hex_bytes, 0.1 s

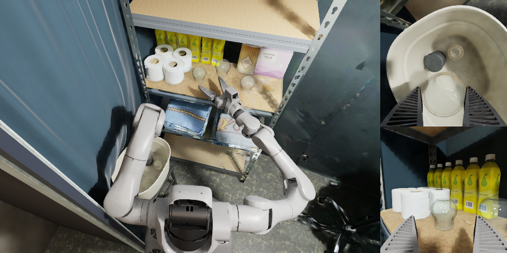R 108 848 854, -50 3 86, 86 0 50, 112. L -277 1262 670, -19 98 3, 60 14 -79, 87. Camera 1538, 1 83 56, 100 -1 0

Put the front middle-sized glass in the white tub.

8008008008008008000E879C8349C0800800800515
